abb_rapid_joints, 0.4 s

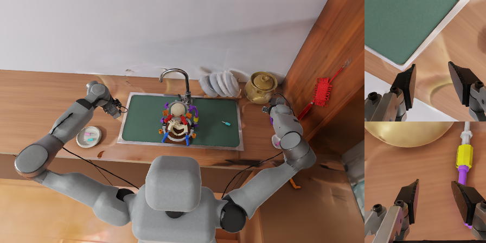R joints -119 -44 45 63 137 -21 0, 712 -544 85, 62 -12 -78, -17 -98 2, 42. L joints -90 -32 114 -96 -6 -22 68, 537 383 242, 42 8 -90, -61 76 -22, 38. Camera -163 -35 1227, 55 3 -84, 6 -100 0
T_ROB_R: MoveAbsJ [-119.4,-43.9,45.5,62.8,137.2,-21.1,-0.4], vmax, fine, tool0;
T_ROB_R: g_MoveTo 42.0;
T_ROB_L: MoveAbsJ [-89.6,-32.1,113.9,-96.1,-6.3,-21.6,68.1], vmax, fine, tool0;
T_ROB_L: g_MoveTo 38.1;

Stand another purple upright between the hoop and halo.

T_ROB_R: MoveAbsJ [-132.2,-46.9,49.5,46.5,144.8,-22.4,0.0], vmax, fine, tool0;
T_ROB_R: g_MoveTo 42.9;
T_ROB_L: g_MoveTo 39.0;
